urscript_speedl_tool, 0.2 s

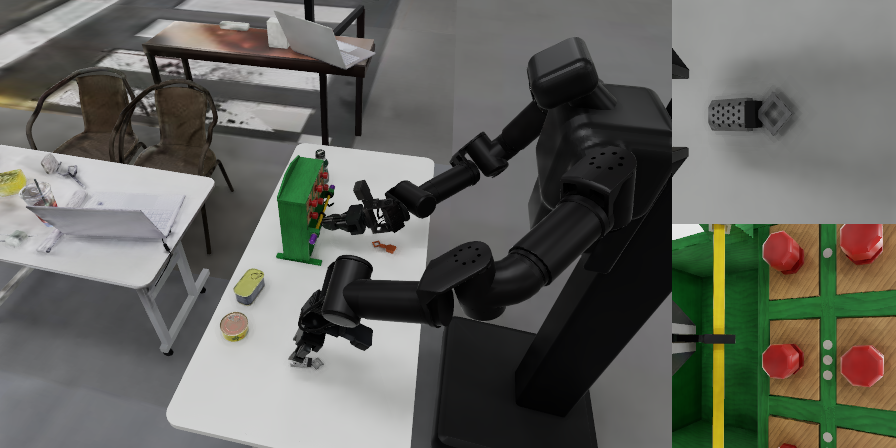R -24 942 998, -92 34 21, 22 0 97, 6. L -93 978 581, -42 91 6, -14 1 -99, 48. Camera 1042, 0 69 73, 100 0 0

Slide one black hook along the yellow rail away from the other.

speedl(in_tool([-0.005, -0.023, 0.001, -0.01, -0.01, 0.02]), a=5) # right
rq_move(247) # right
speedl(in_tool([0.000, 0.000, 0.000, 0.00, 0.00, 0.00]), a=5) # left
rq_move(139) # left
